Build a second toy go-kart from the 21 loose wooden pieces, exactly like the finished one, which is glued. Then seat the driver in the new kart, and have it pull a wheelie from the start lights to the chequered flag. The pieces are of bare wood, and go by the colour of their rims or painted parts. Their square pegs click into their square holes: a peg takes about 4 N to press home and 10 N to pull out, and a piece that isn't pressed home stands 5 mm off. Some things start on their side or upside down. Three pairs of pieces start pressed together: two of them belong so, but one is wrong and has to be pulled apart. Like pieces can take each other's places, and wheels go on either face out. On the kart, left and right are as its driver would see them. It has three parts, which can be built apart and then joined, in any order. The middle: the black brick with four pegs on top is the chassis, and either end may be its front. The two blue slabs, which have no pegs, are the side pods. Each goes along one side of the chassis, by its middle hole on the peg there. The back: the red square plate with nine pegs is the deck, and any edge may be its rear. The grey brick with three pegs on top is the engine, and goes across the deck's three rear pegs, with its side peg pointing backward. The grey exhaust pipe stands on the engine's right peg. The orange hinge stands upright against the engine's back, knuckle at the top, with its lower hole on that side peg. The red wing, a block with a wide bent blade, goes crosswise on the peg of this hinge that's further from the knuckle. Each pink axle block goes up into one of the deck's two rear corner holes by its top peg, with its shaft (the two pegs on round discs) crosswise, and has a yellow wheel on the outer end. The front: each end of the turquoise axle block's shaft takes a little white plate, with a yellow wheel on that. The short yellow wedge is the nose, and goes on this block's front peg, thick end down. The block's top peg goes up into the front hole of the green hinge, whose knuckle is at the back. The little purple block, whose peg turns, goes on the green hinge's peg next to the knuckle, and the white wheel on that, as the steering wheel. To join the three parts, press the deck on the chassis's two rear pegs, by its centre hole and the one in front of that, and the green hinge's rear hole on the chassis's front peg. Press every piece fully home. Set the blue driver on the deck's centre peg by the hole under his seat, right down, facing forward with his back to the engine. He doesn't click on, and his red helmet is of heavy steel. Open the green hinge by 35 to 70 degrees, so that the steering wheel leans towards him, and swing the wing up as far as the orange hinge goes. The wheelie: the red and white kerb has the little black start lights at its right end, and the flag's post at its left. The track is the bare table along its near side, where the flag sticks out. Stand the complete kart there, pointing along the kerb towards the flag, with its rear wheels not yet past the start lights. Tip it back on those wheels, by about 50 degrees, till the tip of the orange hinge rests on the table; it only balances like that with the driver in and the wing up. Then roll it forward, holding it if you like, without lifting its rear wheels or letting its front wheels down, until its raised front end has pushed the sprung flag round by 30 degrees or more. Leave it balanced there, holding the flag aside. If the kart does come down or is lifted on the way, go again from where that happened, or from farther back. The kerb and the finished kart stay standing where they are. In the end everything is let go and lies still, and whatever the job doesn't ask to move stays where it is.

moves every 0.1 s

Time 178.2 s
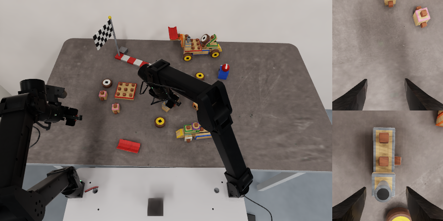C558 R500698383518597519577498436047 L409670349508590542598500480044

R502518507
R501513506
R500507504
R500504503
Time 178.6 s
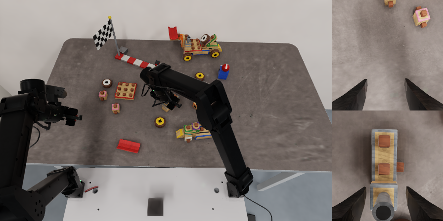C558 R501702385517597519577499436047 L409670349508590542598500480044

R500502502500501501460
R499501501500501501460
R499501501500501501468
R499501501500501501470
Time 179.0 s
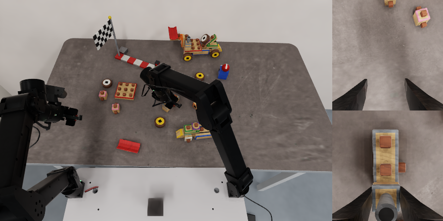C558 R501703385517597519577499436031 L409670349508590542598500480044

R499501501500501501470
R500501501500500501470
R500496500
R500490500
R500482500
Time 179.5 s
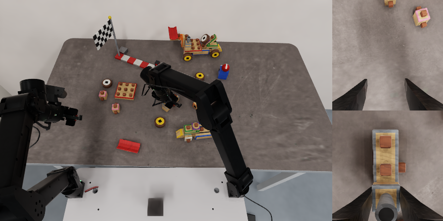C558 R500702385517597519577499436031 L409670349508590542598500480044

R500475500
R500475499
R500478498
R500487498
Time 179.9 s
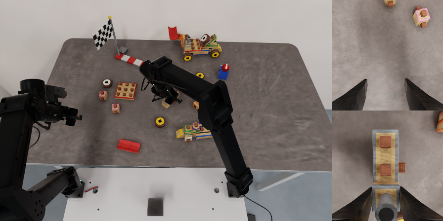C558 R500694385516597519577500436031 L409670349508590542598500480044

R500493498
R500496499
R499496499
R499495499
R499495499
R499496500
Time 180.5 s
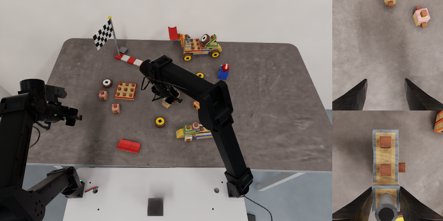C558 R501693385517597519577500436031 L409670349508590542598500480044

R499497500
R500499500
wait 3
R500492497497500502490 L504503509503502500500
R500484494494500504490 L507506517505504501500
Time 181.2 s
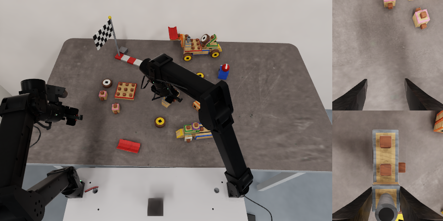C558 R500691385515597518577500436031 L410671351509590544598501478044

R500485489490499507490 L512510527508506500500
R501491486487498508490 L515511532510507500500
R500495488489499506490 L512508527509506500500
R499498487489499507490 L515507526510506499500
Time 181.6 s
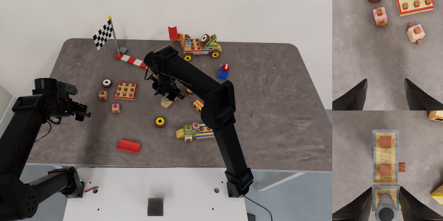C558 R500686381507600506578499437031 L414675359513586550595504470044

R498502485488499509490 L521509527511508499500
R498502486488499509490 L521508526511508498500
R498501487488499510490 L523507525512508498508
R497500485488499511490 L528507525513509498508
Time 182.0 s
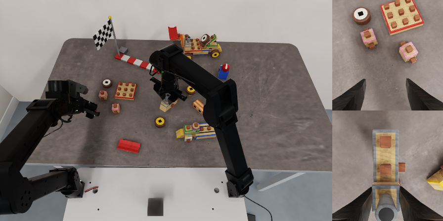C558 R499687376494599490579499438031 L424680369521578560591507458049

R497500487489499510490 L525506521511507498500
R496499487489500511490 L526504518511507497500
R495498485488500512490 L531505516512509497500
R496498488490500510490 L526504513510507497500
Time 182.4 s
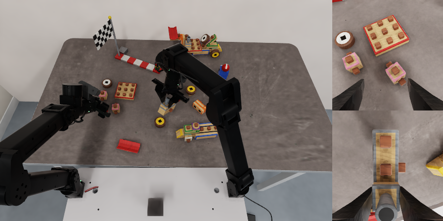C558 R498686372481595477579501439031 L434683375530569566585511449051

R495497488490500512490 L528502510511508496500
R494495487489501514490 L533502508513509495500
R495496490491501512490 L527501505510508496500
R494494490491501512490 L527498503511508496500
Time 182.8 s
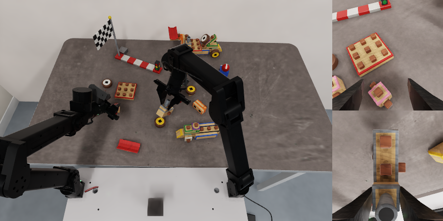C558 R497685368468589467578505438031 L445685377541558570580515441051

R493493489490502515490 L533499500512509495500
R495493492491502512490 L526500499509507496500
R494492494492502513490 L526496496510507495500
R493490492491503516490 L531496491511509494500
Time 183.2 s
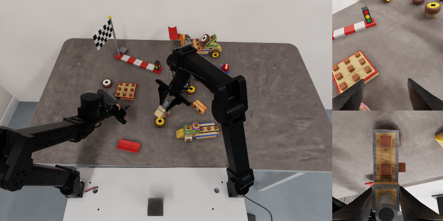C558 R496683366457581460576509436031 L455685376550549571574518435051

R494492493492503513490 L524497492508507495500
R494491497493503514490 L523494490509508494500
R493489496492504516490 L527494484511510493500
R495491497493504513490 L522495486508508494500
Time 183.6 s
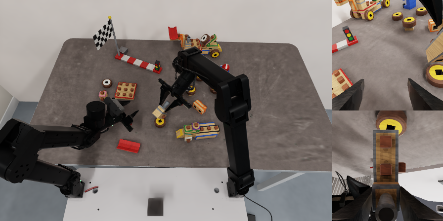C558 R495680364442567454571515431031 L466685370563536568565522428051

R495490499494504514490 L520491485509507493500
R494490499494504516490 L521491480509508493500
R495491500494504515490 L519492481508508494500
R496494501495504513490 L515490485507506494500
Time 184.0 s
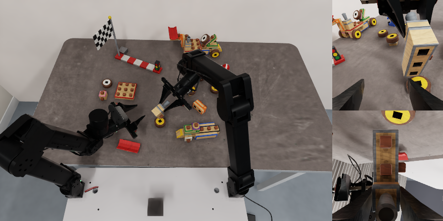C558 R494677364430555453565521427031 L474682363573525564559525423051

R496496501495504512490 L511492485505505495500
R497498502496504510490 L509494486504505495500
R497498502496504509490 L508495488503504496500
R497499501497503508490 L506496490503503497500
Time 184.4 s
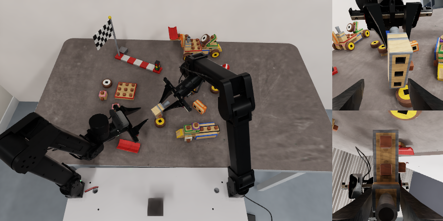C558 R494677364424546454560524424031 L478680358578518560555527421051

R498498501497502506490 L503497495502501498500
R498500501497502505490 L503499497501500498500
R498503501497503506490 L505499497501501498500
R498505501497503507490 L505499497
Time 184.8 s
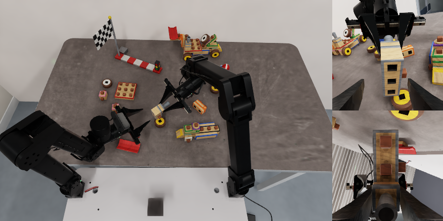C558 R494679364422543455559525423031 L479680357580515558553528420051

R498505502497503507490 L505499498501501498500
R498503502497503506490 L504500498
R498500501497502505490
R498498501498501504490
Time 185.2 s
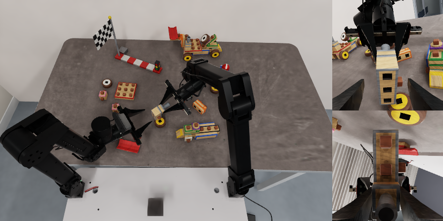C558 R494681364420540456556527422031 L481679356581513557552529419051

R499497500498501503490
R499497500498501503490
R499497500498502503490
R499496500497502503490
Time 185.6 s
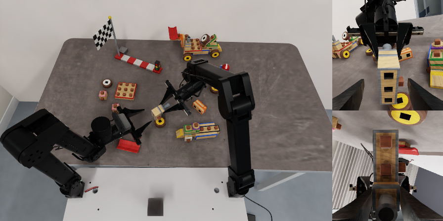C558 R494681364419538456556527421031 L481679356581513558553528420051

R499497501
R499498500
hold
hold
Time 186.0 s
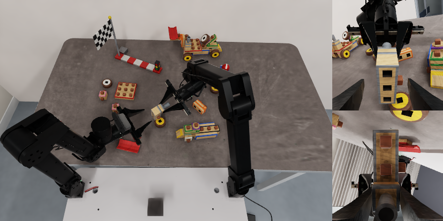C558 R493680364418536456554527421031 L481679356581513558553528420051

hold
hold
L505501503
L510502506
L512502508
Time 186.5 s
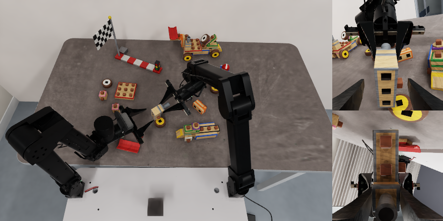C558 R493680364418536456554527420031 L484680357581513558553528420051

L511502508
L509501507
L507501505
L504501503
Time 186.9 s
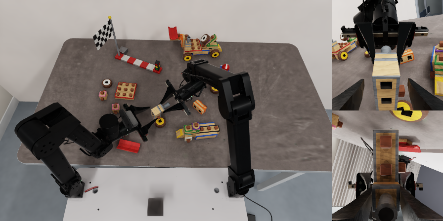C558 R493680364418536456554527420031 L487681360581513558553528420051

L504501503
L505500504
L506500504
L504502503
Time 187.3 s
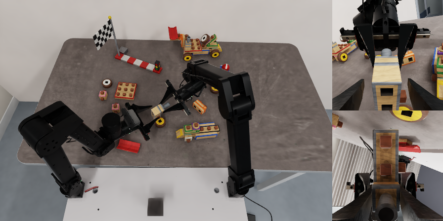C558 R493680364418536456554527420031 L489680361581513558553528420051

L503503502
L502502502499499500460
L501500501500499499460
L500501500500500500463
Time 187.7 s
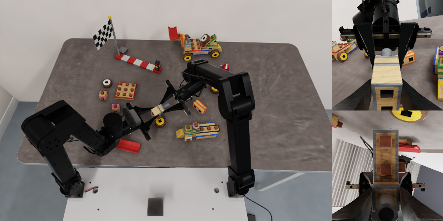C558 R493680364418536456554527420031 L489681362580513558554528420031

L500500500500500500470
L500500500500500500470
L500500500500500500470
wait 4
R503500504501500499490 L498505499498500501490
R506502507502501498490 L495510499497499503490
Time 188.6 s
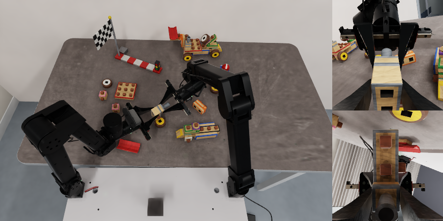C558 R493680365418536456555526420031 L489681362580513559554527420031

R509503508503502498490 L494514498496499504490
R512504510504502497490 L493517497495499505490
R514505512505502496490 L492519496494499505490
R517505514505503496490 L490522496493498506490
